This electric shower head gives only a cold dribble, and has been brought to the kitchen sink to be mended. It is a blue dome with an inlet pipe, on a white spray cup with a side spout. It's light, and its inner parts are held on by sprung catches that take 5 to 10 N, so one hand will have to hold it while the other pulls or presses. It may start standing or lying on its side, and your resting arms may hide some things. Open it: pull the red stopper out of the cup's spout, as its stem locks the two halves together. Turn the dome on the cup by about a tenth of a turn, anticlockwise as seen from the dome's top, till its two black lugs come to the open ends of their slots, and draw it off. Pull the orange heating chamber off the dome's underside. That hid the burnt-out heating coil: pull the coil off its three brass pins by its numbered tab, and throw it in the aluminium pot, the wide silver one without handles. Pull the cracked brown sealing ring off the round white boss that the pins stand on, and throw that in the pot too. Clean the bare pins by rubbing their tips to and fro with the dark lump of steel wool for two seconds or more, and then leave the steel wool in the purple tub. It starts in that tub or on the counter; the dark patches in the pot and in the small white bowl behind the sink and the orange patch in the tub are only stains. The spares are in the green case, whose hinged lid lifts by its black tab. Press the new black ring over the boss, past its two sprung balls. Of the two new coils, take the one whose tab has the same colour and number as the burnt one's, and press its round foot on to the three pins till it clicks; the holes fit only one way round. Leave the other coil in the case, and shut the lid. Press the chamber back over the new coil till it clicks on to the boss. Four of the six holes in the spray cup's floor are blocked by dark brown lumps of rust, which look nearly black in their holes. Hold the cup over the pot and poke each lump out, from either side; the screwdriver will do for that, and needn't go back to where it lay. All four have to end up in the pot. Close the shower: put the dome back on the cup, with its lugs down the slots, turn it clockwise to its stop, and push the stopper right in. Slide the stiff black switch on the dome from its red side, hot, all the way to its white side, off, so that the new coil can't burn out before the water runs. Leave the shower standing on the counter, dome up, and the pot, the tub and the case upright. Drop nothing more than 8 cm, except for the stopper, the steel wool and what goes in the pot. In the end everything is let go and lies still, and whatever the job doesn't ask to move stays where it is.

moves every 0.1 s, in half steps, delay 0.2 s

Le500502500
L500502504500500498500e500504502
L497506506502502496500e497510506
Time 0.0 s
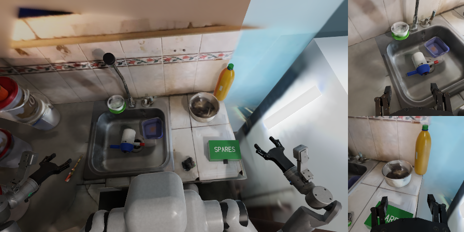C563 R593688312461527588591499540072e585716198 L373692299523559578595501470072e381693185

L497510510505502495500e497516508
L494514513505504491500e497520512
L494518517505504489500e494524515
L495520524505504489500e492528519
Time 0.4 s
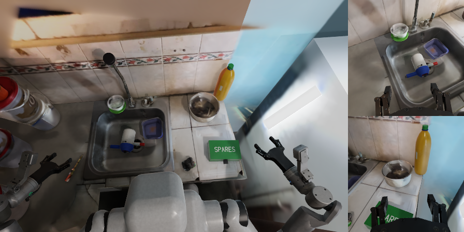C563 R593688312461527588591499540072e585716198 L372693300526556578595499469072e380695186

L499524526507506489500e491530521
L500528530508508487500e491532525
L502532534506508485500e490536529
L505536539506510487500e490536535
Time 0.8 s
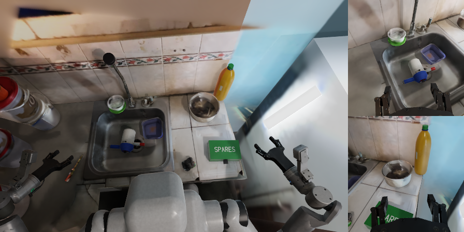C563 R593688312461527588591499540072e585716198 L371698305533551580594493466072e379701189

L511540544508512487500e489536537
L519542547506512487500e491536539
L524546549504514486500e489536545
L530546554505516489500e488534549
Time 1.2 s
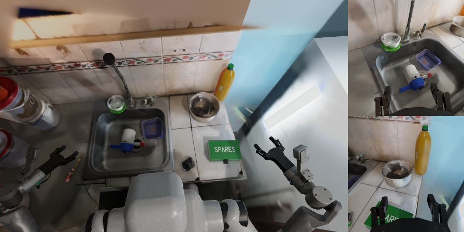C563 R593688312461527588591499540072e585716198 L373706313543544579590486459072e377708196

L533550556505516491500e490532551
L541552557503518492500e489528555
L548552556501520492500e487524559
L552552555500522496500e487520559
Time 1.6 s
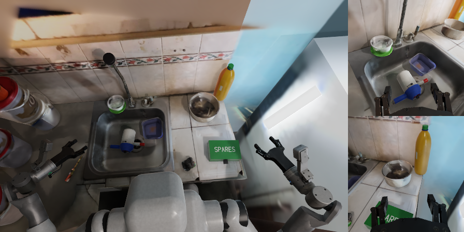C563 R593688312461527588591499540072e585716198 L379716324554538575584481449072e375714206

L556554555500522498500e489516561
L558554551500522500500e489512561
L559556547500524504500e489506561
L557556543499524508500e489502561
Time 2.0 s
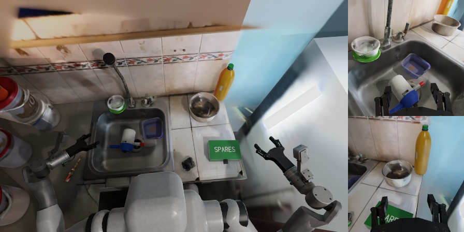C563 R593688312461527588591499540072e585716198 L389728334566537566575479437072e373718218

L554556539497524510500e489498561
L551556532497524512500e489494559
L543558527496522514500e489488555
L536558520496522516500e490484553
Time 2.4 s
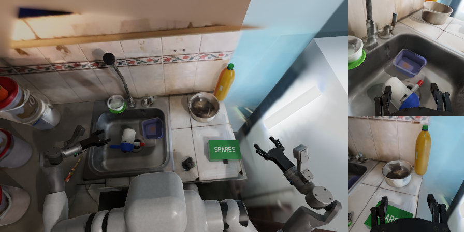C563 R593688312461527588591499540072e585716198 L400740343573542554564483425072e371718230

L526558515496522518500e490482551
L517558510496522520500e490480547
L505556507495520522500e491476543
L496554503495518522500e491474539
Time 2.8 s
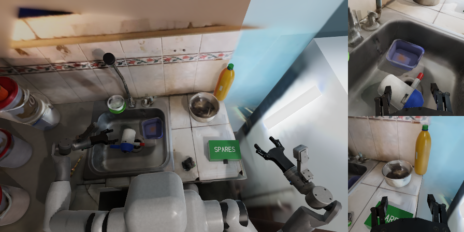C563 R593688312461527588591499540072e585716198 L407752346575552541554487417072e369716240

L486550498495518524500e492474535
L476548495493516523500e492472533
L468542494495514522500e492472529
L461540491495512522500e493472525
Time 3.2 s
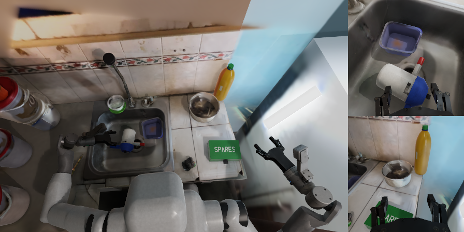C563 R593688312461527588591499540072e585716198 L406763346571565529544492410072e367711248

L457538489493512521500e493474521
L455532489493510521500e495474522
L453526490496508520500e494476515
L453522488496508518500e496478514
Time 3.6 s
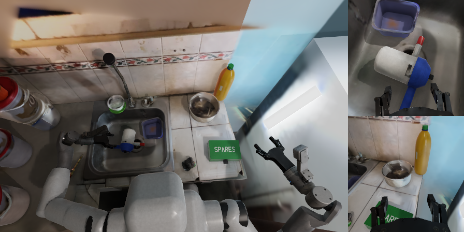C563 R593688312461527588591499540072e585716198 L398772344562576520536494407072e366706252

L455518489494506515500e497480512
L459514489496506514500e497482510
L463510489497504512500e497486506
L469508490497504510500e498488504
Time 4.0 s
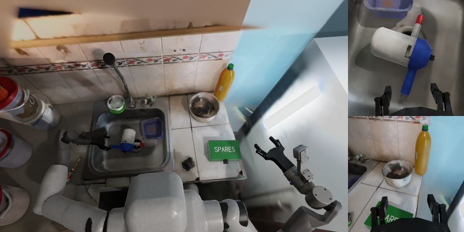C563 R593688312461527588591499540072e585716198 L390776342554583514532495405072e365701255

L478506495497502506500e498492504
L486504496e500494502
L494502497e498498500
hold
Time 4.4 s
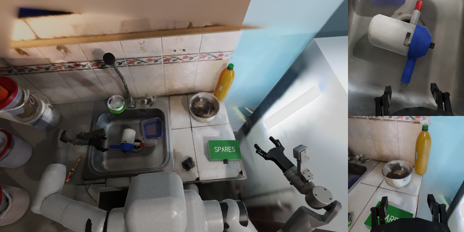C563 R593688312461527588591499540072e585716198 L385778340549586511530495405072e365699256

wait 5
L502502500500502500500e500500502
L512510501500506500500e503498510
L524522503500512502500e506498521
L536532504500518502500e510498531
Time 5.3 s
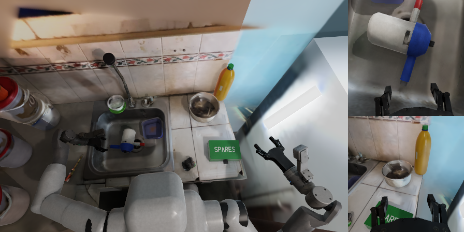C563 R593688312461527588591499540072e585716198 L384778340549586511529495405072e365699257

L540534505500522502500e513494540
L534536504500524504500e515488544
L528532505499524508500e517484546
L518528504499524510500e519480547
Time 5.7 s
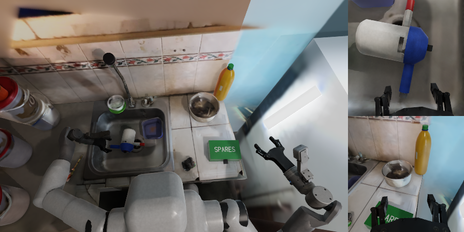C563 R593688312461527588591499540072e585716198 L391784340549587505517496402072e367698262

L509520507501524510500e519476545
L497516508501522510500e517476540
L491508507501518510500e514476534
L487504507501512508500e511480524
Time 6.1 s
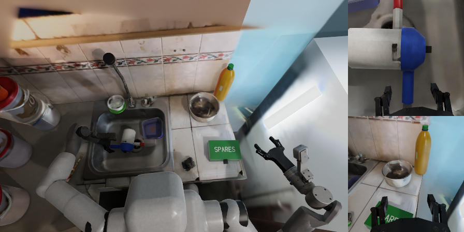C563 R593688312461527588591499540072e585716198 L394790341544590497501496400072e370694271

L491500505501508506500e506486515
L496500503e503494506
hold
hold
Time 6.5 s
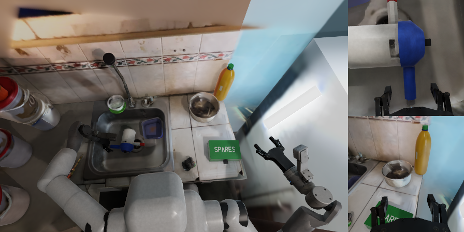C563 R593688312461527588591499540072e585716198 L392790342540592494494496400072e372691275

hold
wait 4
L504510498500500500472
L508518499500500498472
L513526495500500498481
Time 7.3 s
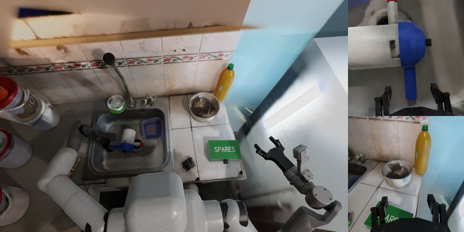C563 R593688312461527588591499540072e585716198 L392790343539592494493497400068e372691275

L513528495
L513530493
L513530495
L511526495e512502514
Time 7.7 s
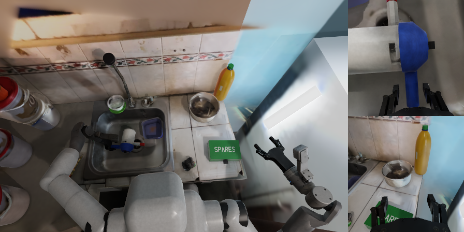C563 R593688312461527588591499540072e585716198 L394795342540591495493498400045e373693276

L506516497498500500460e509498511
L498504498498502502460
L500500500500500500469
L500500500500500500477
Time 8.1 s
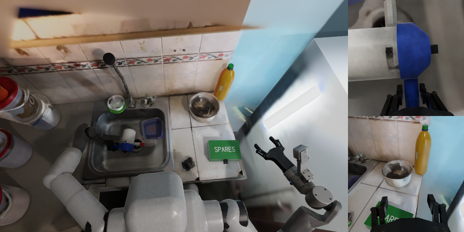C563 R593688312461527588591499540072e585716198 L396799342540591494493497400028e375693278

L500500500500500500477
L500500500500500500477
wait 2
L500488498
L500476500
L500468502
L501464506
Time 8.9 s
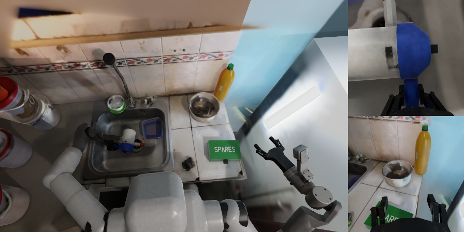C563 R593688312461527588591499540072e585716198 L396798341540592493492496400024e374693278

L502474504
L501474506
L502470504
L501464506
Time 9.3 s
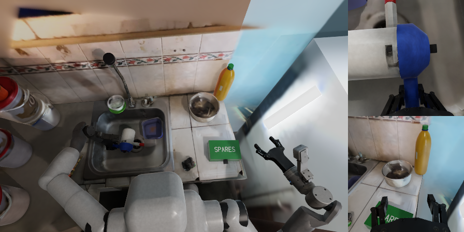C563 R593688312461527588591499540072e585716198 L396793341539592493492496400024e373690276

L501462506e494470497
L503472508e498474502
L501486508
L502494504
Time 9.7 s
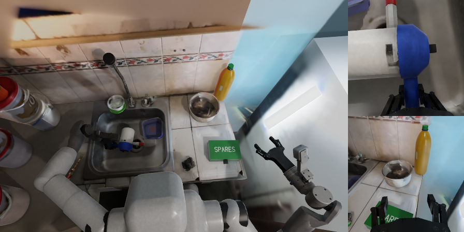C563 R593688312461527588591499540072e585716198 L395788341539592493492496400024e371687275

L503494504
L505494505
L503496504
L502496504
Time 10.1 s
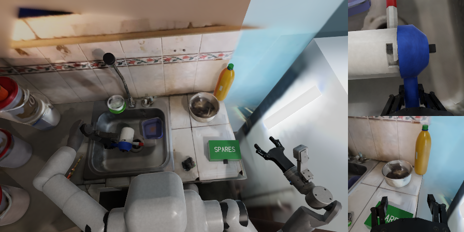C563 R593688312461527588591499540072e585716198 L395787341539592493492496400024e371685276

L500498504
hold
hold
hold
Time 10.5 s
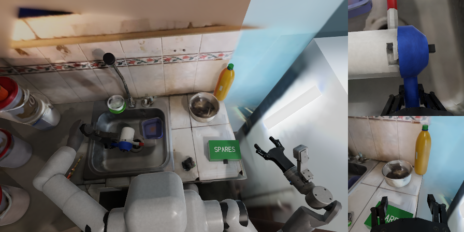C563 R593688312461527588591499540072e585716198 L396787341540592494492496400024e371685276

hold
hold
hold
hold
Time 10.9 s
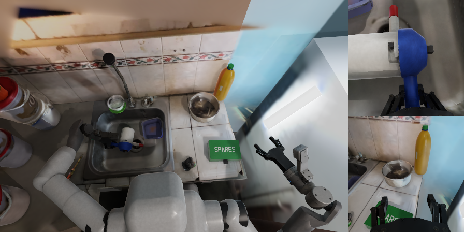C563 R593688312461527588591499540072e585716198 L395787342540592494493496400024e371685276

hold
hold
hold
hold
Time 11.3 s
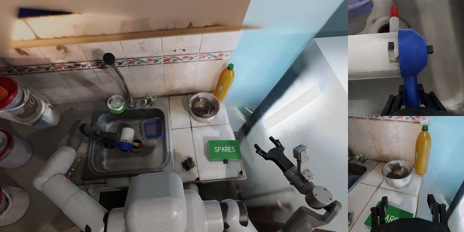C563 R593688312461527588591499540072e585716198 L395787342540592494493497400024e371685276

hold
hold
hold
hold
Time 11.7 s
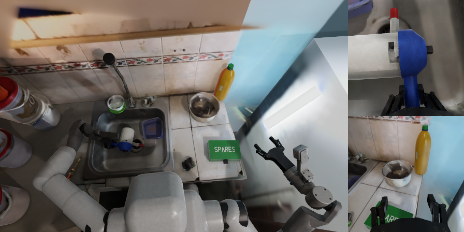C563 R593688312461527588591499540072e585716198 L395787342540592494493497400024e371685276

hold
hold
hold
hold
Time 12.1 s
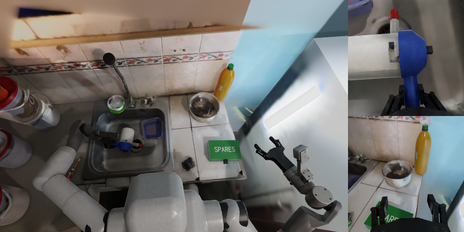C563 R593688312461527588591499540072e585716198 L395787342540592494493496400024e371685276

hold
hold
hold
hold
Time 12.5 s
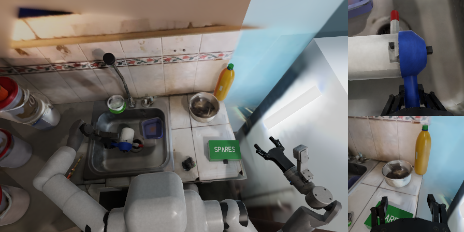C563 R593688312461527588591499540072e585716198 L395787342540592494493496400024e371685276

hold
hold
hold
hold
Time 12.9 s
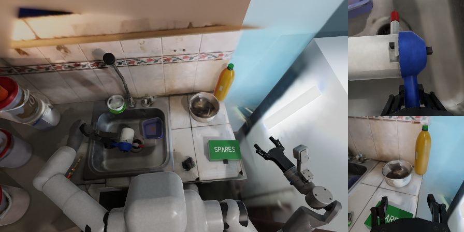C563 R593688312461527588591499540072e585716198 L395787342540592494493496400024e371685276

hold
hold
hold
hold
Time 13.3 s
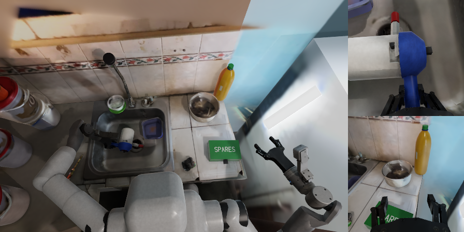C563 R593688312461527588591499540072e585716198 L395787342540592494493496400024e371685276

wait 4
L500488500
L500476500
L500466502
L498466502
L498468502
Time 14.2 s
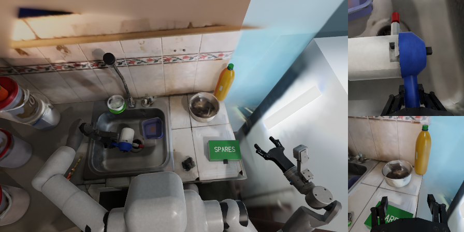C563 R593688312461527588591499540072e585716198 L396784341540591493492496400024e371684275

L498470502
L498468502e497472496
L496468502e498470498
L494468501
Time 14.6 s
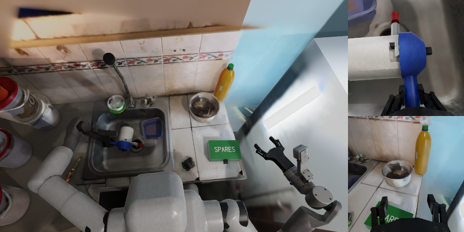C563 R593688312461527588591499540072e585716198 L396778341540591493492496400024e370681273

L498470500
L498470500
L498470500
L498482502
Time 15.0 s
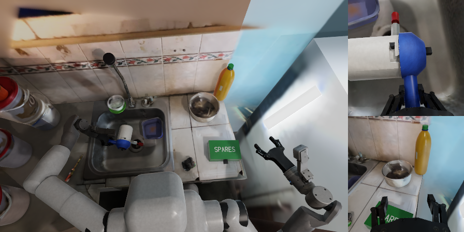C563 R593688312461527588591499540072e585716198 L396772342540592493492496400024e369677273

L498492502e500488500
Le502488502
hold
hold
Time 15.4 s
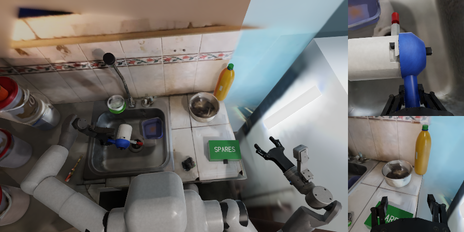C563 R593688312461527588591499540072e585716198 L396769341540591494493496400024e369676272

L506498501500498498490e500500500
L524494505497492492490e502500504
L549488508494486483490e505502509
L569482510488480478490e508504513
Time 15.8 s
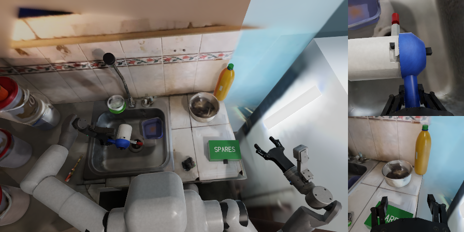C563 R593688312461527588591499540072e585716198 L397769342541591494494496400024e369675272

L587474511483476472490e510506517
L601466512480474465490e512508520
L607458513477474461490e514510520
L611448511473474458490e514510520
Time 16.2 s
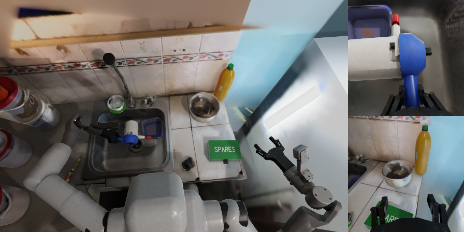C563 R593688312461527588591499540072e585716198 L413764344559581494508486401024e371676275

L609440513471474458490e514510520
L603434512469476458490e516512520
L595430511467480458490e516512520
L583430512469482460490e516512518
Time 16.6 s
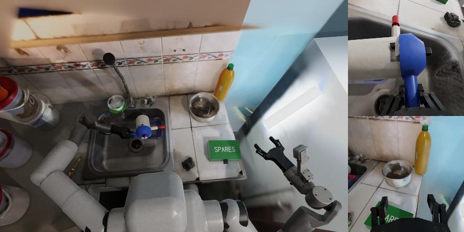C563 R593688312461527588591499540072e585716198 L436752347581558494520463409024e373678279

L567436512472486464490e512510516
L553444508475490471490e510510513
L539458507481494478490e509508511
L522472503490496485490e505504507
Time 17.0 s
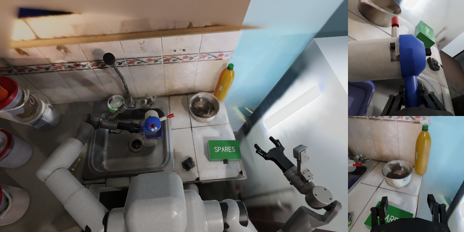C563 R593688312461527588591499540072e585716198 L452738350595532496517439423024e376681282

L508488501497500494490e502500502
hold
hold
hold
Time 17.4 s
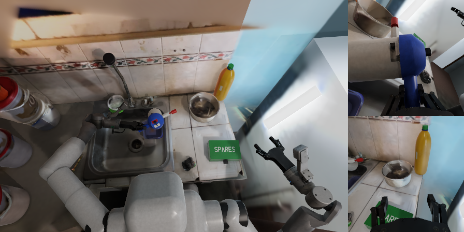C563 R593688312461527588591499540072e585716198 L456734351597524496514433427024e377682283

hold
hold
hold
hold
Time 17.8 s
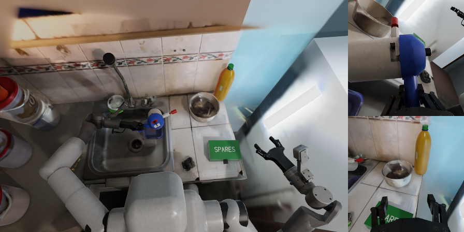C563 R593688312461527588591499540072e585716198 L456734351597524496513433427024e378682284

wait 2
L510500501494498499490e502502502
L538500501479494493490e511508511
L573502497459492489490e525516525
L601508484441496485490e538524535
L614512469431502486490e546530538
L614512455429508487490e548534536
